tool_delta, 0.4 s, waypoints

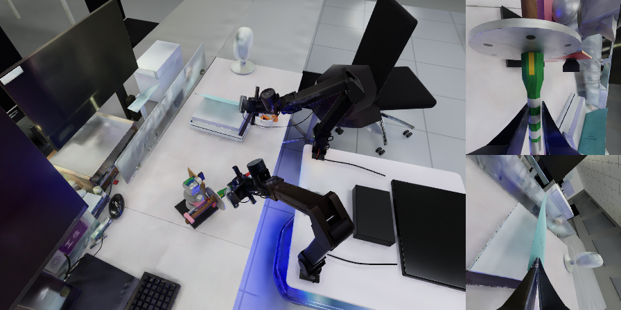R 45 824 949, -76 35 56, 13 -75 64, 0. L -7 909 552, -70 65 29, -45 -72 52, 18. Camera 1023, 0 79 62, 100 0 0

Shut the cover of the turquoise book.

R489437512496482458500 L504498500501503500482
